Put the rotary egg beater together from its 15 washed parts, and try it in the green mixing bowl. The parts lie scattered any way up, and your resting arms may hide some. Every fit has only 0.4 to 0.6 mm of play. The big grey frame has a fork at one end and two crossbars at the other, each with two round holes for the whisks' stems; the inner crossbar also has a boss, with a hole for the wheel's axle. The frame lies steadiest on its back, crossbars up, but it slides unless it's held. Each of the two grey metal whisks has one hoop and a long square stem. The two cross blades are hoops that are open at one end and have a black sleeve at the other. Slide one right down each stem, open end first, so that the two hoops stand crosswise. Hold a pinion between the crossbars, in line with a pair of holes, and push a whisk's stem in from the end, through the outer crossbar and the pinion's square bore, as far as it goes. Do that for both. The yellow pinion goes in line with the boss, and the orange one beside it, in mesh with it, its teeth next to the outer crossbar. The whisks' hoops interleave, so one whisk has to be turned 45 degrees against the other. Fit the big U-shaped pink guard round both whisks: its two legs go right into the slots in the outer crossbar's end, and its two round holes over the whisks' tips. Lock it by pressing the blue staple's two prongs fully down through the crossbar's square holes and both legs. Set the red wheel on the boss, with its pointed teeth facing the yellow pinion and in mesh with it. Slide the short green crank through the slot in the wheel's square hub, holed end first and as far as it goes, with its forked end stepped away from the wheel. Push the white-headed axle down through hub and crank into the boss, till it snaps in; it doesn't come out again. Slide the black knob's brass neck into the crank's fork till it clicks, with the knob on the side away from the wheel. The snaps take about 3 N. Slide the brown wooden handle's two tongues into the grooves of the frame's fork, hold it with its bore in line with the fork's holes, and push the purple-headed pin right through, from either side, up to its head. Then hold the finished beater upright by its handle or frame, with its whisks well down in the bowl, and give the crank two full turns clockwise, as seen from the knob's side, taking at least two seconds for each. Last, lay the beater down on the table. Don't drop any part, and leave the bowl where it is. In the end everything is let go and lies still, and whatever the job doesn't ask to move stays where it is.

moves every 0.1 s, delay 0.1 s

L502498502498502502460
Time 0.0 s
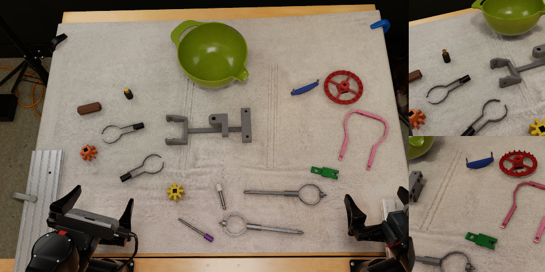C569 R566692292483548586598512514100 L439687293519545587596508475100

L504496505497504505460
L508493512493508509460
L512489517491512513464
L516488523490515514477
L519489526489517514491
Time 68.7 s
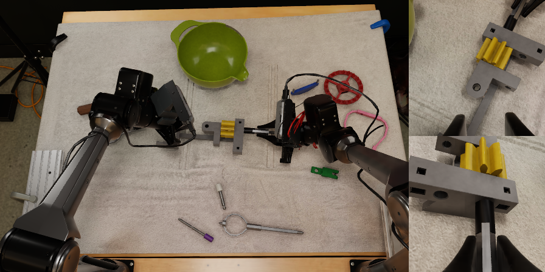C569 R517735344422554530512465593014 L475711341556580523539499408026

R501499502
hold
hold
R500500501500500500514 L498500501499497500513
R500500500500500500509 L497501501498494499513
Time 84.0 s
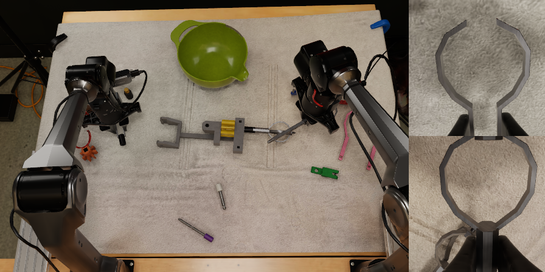C569 R546720343501600499545499411014 L430734347501600495597501522020

R509519523501525501490 L499504498500517501490
R509520523501525502490 L499505498500516501490
R509524523502524502490 L499510498500514501490
R508525522502523502490 L499513498500511500490
R504519516502516501490 L499512498500507500490
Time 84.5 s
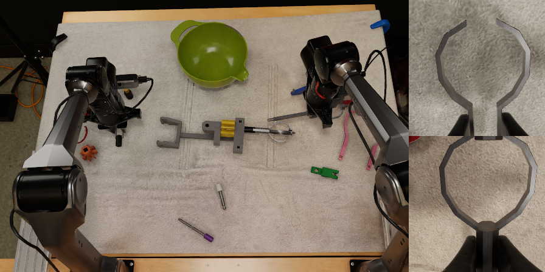C569 R550729351502600499511499401014 L429735347499600495600501501020

R501518511501511501490 L500512498500504500490
R500516508501507501490 L500511498
R500516507501505501490 L500511498500502500490
R500515506501504501490 L500510498
R500513504501503501490 L500509498
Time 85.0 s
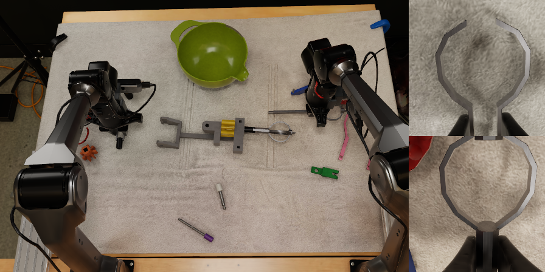C569 R552736355501600499497499400014 L429739347499600495600501495020

R500510502 L500507499
R500510500 L500507499
R500510499 L500507498
R500512498 L500508498
R500513497 L500508498
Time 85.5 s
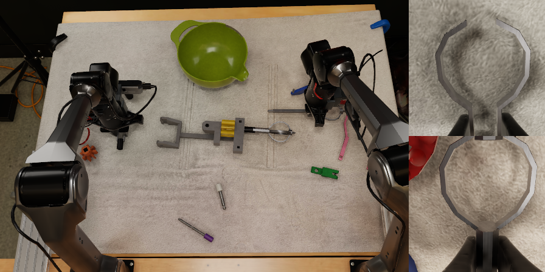C569 R552739357501600500495500400014 L429741347499600495600501495020

R499510497 L500506498
R499506497 L500505498
R499504498 L500504498
R499503498 L500504498
R499503498 L500503498
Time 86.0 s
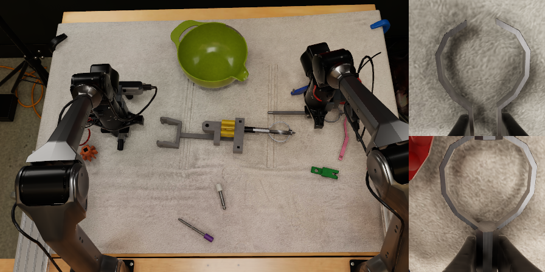C569 R552741357501600500495500400014 L429742347499600495600501495020

R499503498 L500503498
R499502498 L500502499
R499501498
hold
hold
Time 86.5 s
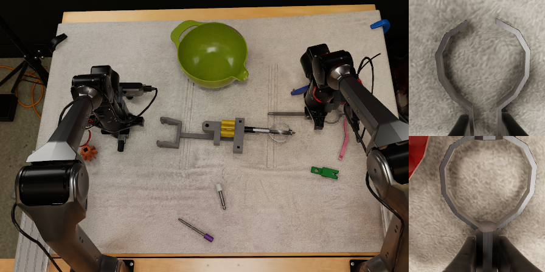C569 R552742356501600500495500400014 L429743346499600495600501495020

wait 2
R500499500500500500514 L500500500500500500514
R501499501500500500514 L500500500500500500514
R501499501500500500511 L500500500500500500512
hold
R501492500 L500497499
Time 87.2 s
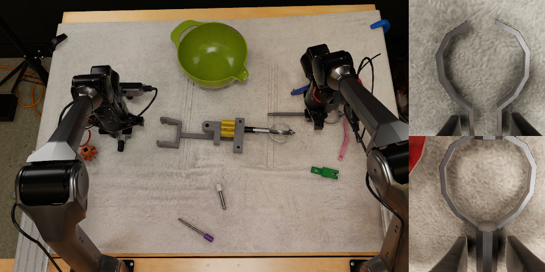C569 R552742356501600499495500400026 L429743346499600495600501495033

R501485500 L500494499
R501473500500499500500 L500488500
R501463501500497501500 L500483500
R502468501500491502500 L500475501
R503477500499484504500 L500470502503500500500
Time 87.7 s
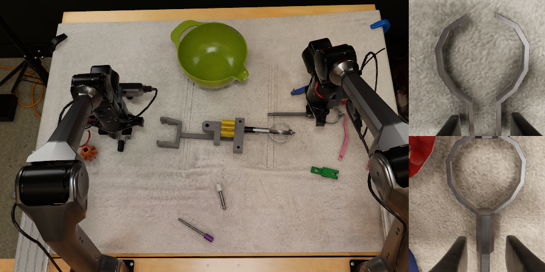C569 R552736356500600499496499400026 L429741345499600493600501495033

R503488499499479505500 L501469500506500499500
R503493500499476506500 L501472499508500499500
R503495500499475506500 L500479494510500499500
R502495501500474507500 L500486490511500499500
R502497501500474507500 L500490489513500499500
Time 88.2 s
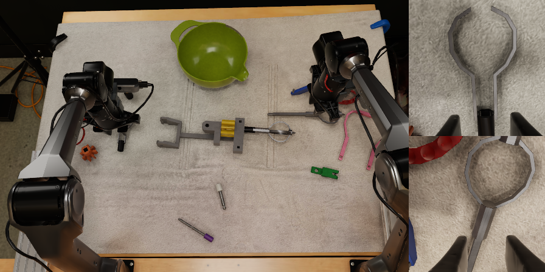C569 R553732356493600497524499403026 L429733344499600501600501495033

R502498500501475507500 L501492490515500499500
R502499500501475507500 L501492491516500499500
R502500500501475508500 L502492491517500498500
R502500500502474508500 L502491491517500498500
R502500500502475508500 L502491491517500498500
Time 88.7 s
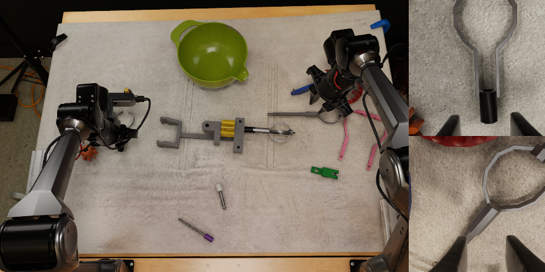C569 R554731356483598495554505416026 L428732338499598518600502496033

R502500501503476508500 L502491492516501498500
R502500501503479507500 L502492494515501498500
R502500501503482506500 L503492496512501498500
R502499501504482506500 L503492497511501498500
R502499501504480507500 L503492496511501498500
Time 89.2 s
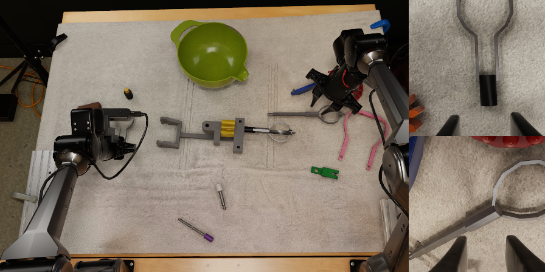C569 R555732356475597493575515435026 L428732333499594535600502496033

R501499501503484505500 L503492498509501498500
R501499500504483506500 L503493499507501498500
R502499500505481507500 L503493500506501499500
R502499501507478509500 L503494501505501499500
R503500501508477509500 L502494502504501499500
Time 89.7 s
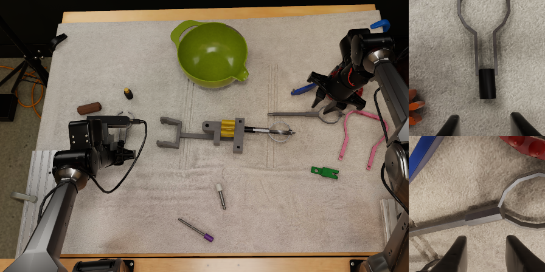C569 R556731356468594493586526456026 L428731331500591542600502496033

R501500501505484506500 L502494503503501499500
R500500501503491503500 L502493503503501498500
R500500501501496501500 L503494503503500498500
L502495502
L502497501
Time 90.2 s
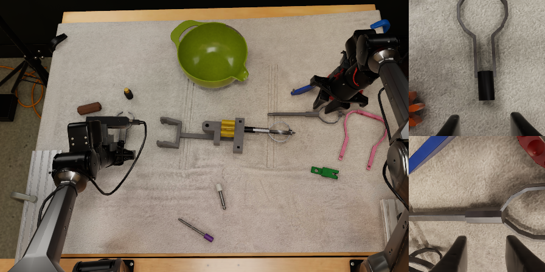C569 R556732356463593492590533472026 L428730332500590544600502495033

hold
hold
hold
hold
hold
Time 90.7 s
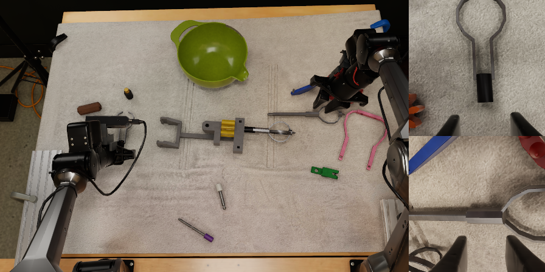C569 R556732356463593492590534473026 L428730332501589545600501495033

R501500500503493503500
R501500500506486506500
R502500499508481508500
R502500499509479509500
R502500499510478509500
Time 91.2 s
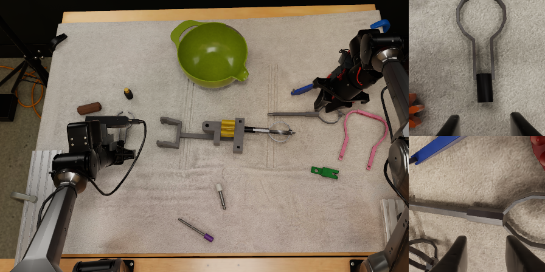C569 R557732356458590492590541488026 L428730332501589545600501496033

R502500500511479509500
R501500500512479509500
R501500500513479509500
R501500500513479509500
R501501500514480509500
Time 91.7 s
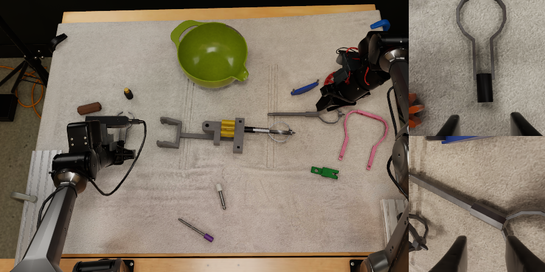C569 R558732356449586493583551521026 L428730332501589545600501496033

R501501500514480509500
R502501499514481509500
R502502499515481508500
R501502499515481508500
R501503498516482508500
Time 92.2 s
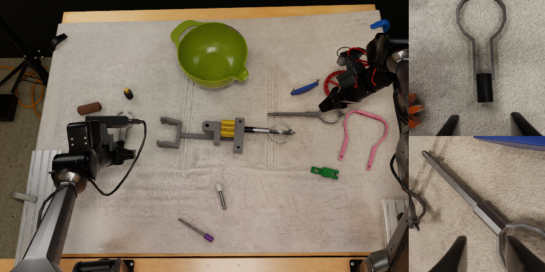C569 R559731357441580494567553552026 L428730332501589545600501496033

R501504498516482509500
R501504498517482508500
R501503499517483508500
R501503498518483508500
R501503498518484508500
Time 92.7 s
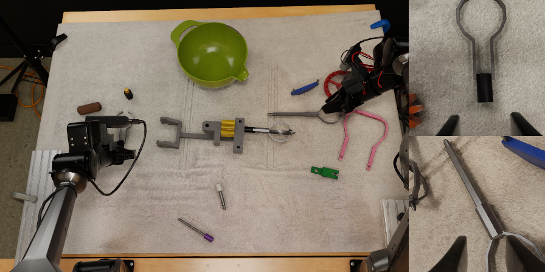C569 R560731357433574497545544578026 L428730332501589545600501496033

R501503498519484508500
R501504499519484508500
R501504499519485507500
R501504498519485507500
R501503498519486507500
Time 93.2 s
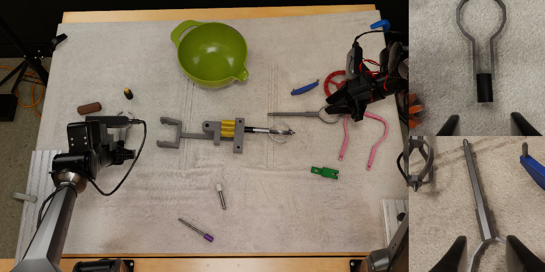C569 R561731357426567501523524594026 L428730332501589545600501496033

R501503498520487507500
R500503498516490505500
R500503498513492504500
R499502498507495502500
R499501498504498502500
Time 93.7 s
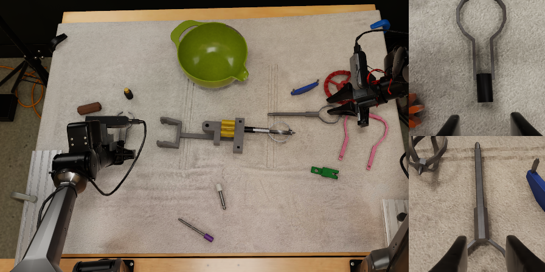C569 R562731357421562504507502600026 L428730332501589545600501496033

R498502498
R498502498
R499502498
R499502498
R499501498
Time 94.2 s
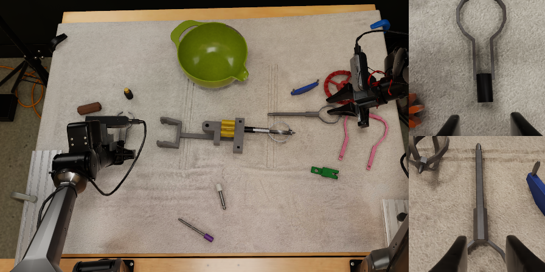C569 R561732357421561504506500600026 L428730332501589545600501496033

hold
hold
hold
hold
R493506500499500499506 L500510506
R488513500499500500506 L501517510
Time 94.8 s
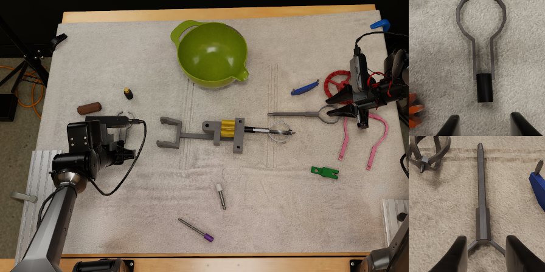C569 R561732357420560504506500600028 L428730332501589545600501496033

R485517500 L502522513
R488513500 L502517509
R488511500 L502516507
R489511500 L502515506
R489511499 L502515506
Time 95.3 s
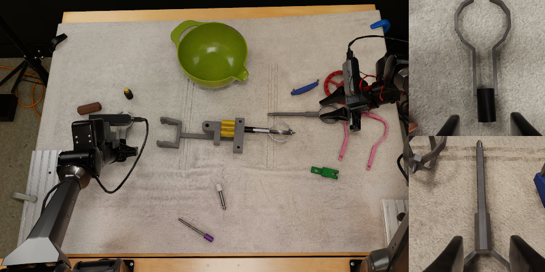C569 R558736357421561505506499600032 L429735336501589546600501496033

R489510499 L502514505
R490510499 L501513505
R491509499 L501513505
R491510499 L501513504
R491509499 L502512504
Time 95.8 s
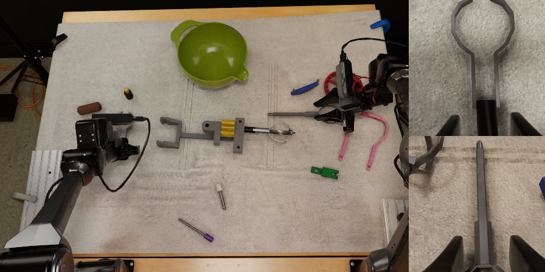C569 R555738357421561505506499600032 L429739338501589546600501496033

R493507499 L502509502
R495506499 L501506501
R497505499 L501505500
R497505499 L501505499
R497504498 L501505499
R497504498 L501505499
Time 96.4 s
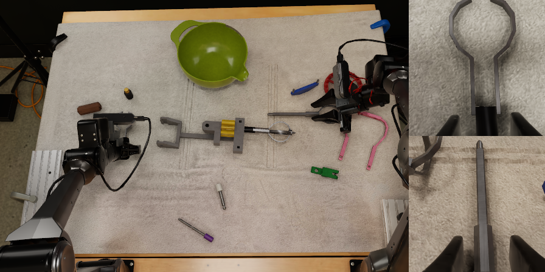C569 R553740357421561505506500600032 L429740339501589546600501496033

R498503499 L501504500
R498502499 L500503500
hold
hold
hold
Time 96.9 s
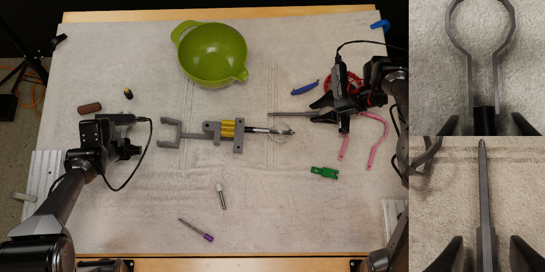C569 R552740357421561504506501600032 L429741339501589545600501496033

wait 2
R501500500500500500469 L500499500500501500467
R501500500500500500469 L500499500500501500467
R501500500500500499482 L500500500500501500481
R501502500500500499488 L500500500500501500486
R501501500500500499488 L500500500500500500486
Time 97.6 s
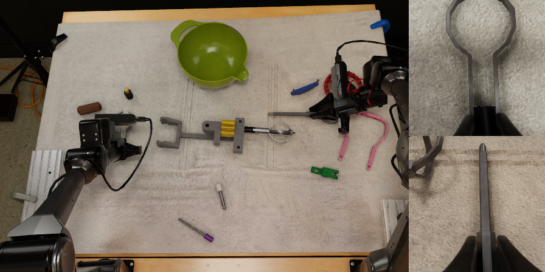C569 R552740357420560504506501600014 L429741339501589545600501496014

R501501500500500499488 L500500500500500500486
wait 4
R501498500 L500493500
R501495500 L500486500
R501488500 L500471500
R501482500 L501458501501501500490
R500483500 L501464503
R499475502 L505470502504505501490
R499468504 L510474500505510502490
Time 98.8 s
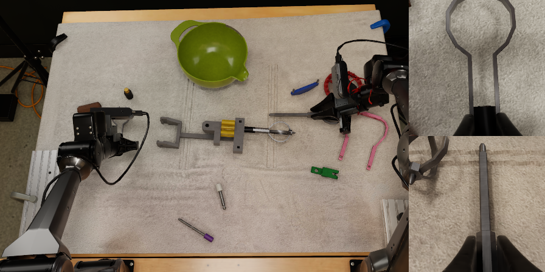C569 R553738356421562503506502600014 L429732338501590544600501495014

R499463503 L516477499508516503490
R498461501501501502490 L521481500510520503490
R496465496498502503490 L524486499511522503490
R495468491496503503490 L525489498511523503490
R492473485493504504490 L525489499512524503490
